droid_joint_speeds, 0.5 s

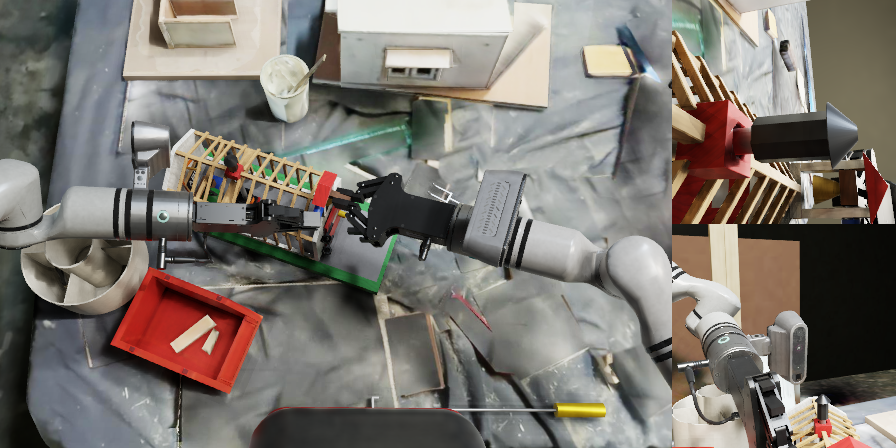R joints 18 96 -109 -87 -65 -46 -260, 375 -2 163, 34 91 -23, 94 -35 0, 8. L joints 130 71 -14 61 -15 66 -136, 346 40 165, 4 -97 -24, -8 -24 97, 10. Camera 108 2 853, 32 1 -95, 0 -100 -1

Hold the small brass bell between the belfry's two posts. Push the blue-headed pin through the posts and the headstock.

[0.01, -0.02, -0.01, -0.02, -0.02, 0.02, 0.03, 0.71, 0.00, 0.00, 0.00, 0.00, 0.00, 0.00, 0.00, 0.66]
